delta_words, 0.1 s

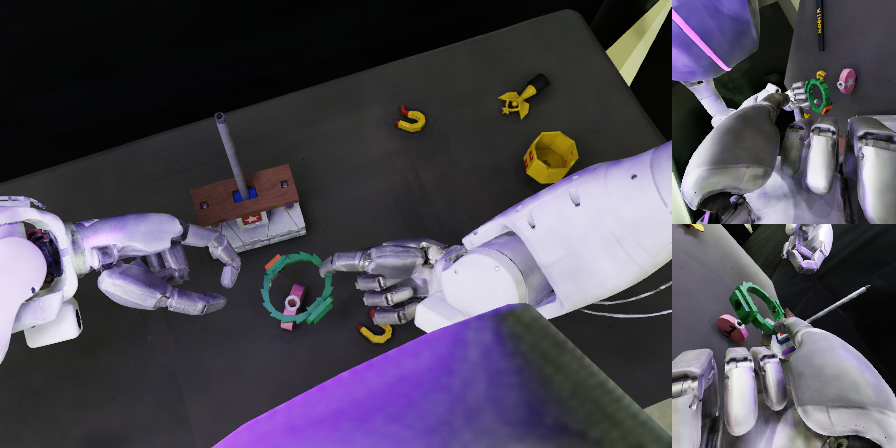R -15 688 224, -100 -1 -3, 1 -99 -11, 9, tips -26 -87 195, -22 -101 192, -14 -76 99, 6 -79 90, 22 -88 79. L -116 607 174, 73 54 -42, 21 42 88, 17, tips -42 83 194, -39 106 193, -18 73 100, 1 74 93, 22 80 85. Camera 789, 0 93 38, 100 0 0

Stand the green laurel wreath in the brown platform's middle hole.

R left 3 up 4 away 2 tipaway 4 tipleft 1 close 9 L left 7 down 1 tipnear 2 ccw 3 tipright 2 open 7t500499500i500501501r500500500
